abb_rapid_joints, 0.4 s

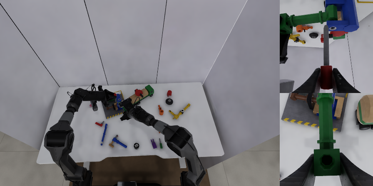R joints 49 117 -89 -12 36 20, 363 61 140, 43 31 -85, 59 -81 0, 28. L joints -1 100 -79 -60 57 -86, 423 148 250, 38 -73 -57, 90 43 5, 15. Camera -105 -28 1071, 56 1 -83, 2 -100 -1
T_ROB_R: MoveAbsJ [49.3,117.3,-89.2,-11.9,36.2,19.6], vmax, fine, tool0;
T_ROB_R: g_MoveTo 28.0;
T_ROB_L: MoveAbsJ [-1.0,99.6,-78.6,-59.9,57.3,-85.9], vmax, fine, tool0;
T_ROB_L: g_MoveTo 15.3;

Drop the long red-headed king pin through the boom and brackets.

T_ROB_R: g_MoveTo 0.0;
T_ROB_L: MoveAbsJ [-2.1,102.0,-81.0,-64.1,55.4,-87.1], vmax, fine, tool0;
T_ROB_L: g_MoveTo 0.0;
